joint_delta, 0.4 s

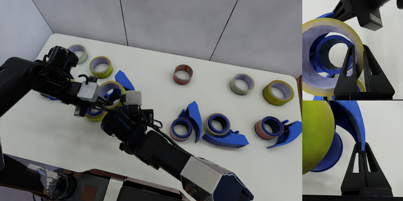R joints 67 130 -106 20 -41 34, 309 113 122, 81 23 -54, 27 -96 -1, 4. L joints -5 96 -81 61 -47 82, 258 188 178, 8 -74 -67, -99 0 -12, 12. Camera 77 8 690, 41 10 -91, 23 -97 0

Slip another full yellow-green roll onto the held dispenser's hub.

R500500500500500500496 L492508532461505487488
